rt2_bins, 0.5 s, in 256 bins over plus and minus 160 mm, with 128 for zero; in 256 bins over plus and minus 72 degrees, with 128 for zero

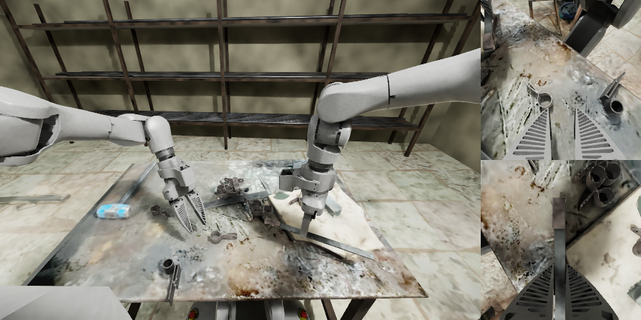R 176 -171 85, 0 0 -100, 90 -43 0, 19. L 206 175 77, -35 -34 -87, -74 67 3, 44. Base. Camera -238 26 589, 86 0 -51, 0 -100 -1

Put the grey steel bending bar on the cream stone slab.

0 194 72 110 129 127 128 255 164 160 148 150 105 43 161 128 128 128
